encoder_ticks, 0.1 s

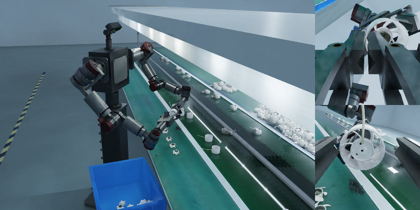R joints 132 -86 -58 -24 73 93 -127, 434 -40 167, 1 100 0, 98 -1 21, 66. L joints 46 95 -86 -38 -97 68 -39, 413 -11 146, 0 -100 -1, 76 -1 65, 4. Camera 934 -1742 871, -32 88 -34, 94 34 0
3555,1072,1387,1775,2882,3111,600,66,2575,3131,1071,1614,948,2824,1601,4

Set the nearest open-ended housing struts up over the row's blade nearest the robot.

3556,1072,1387,1775,2881,3111,599,55,2575,3131,1071,1614,948,2824,1601,0
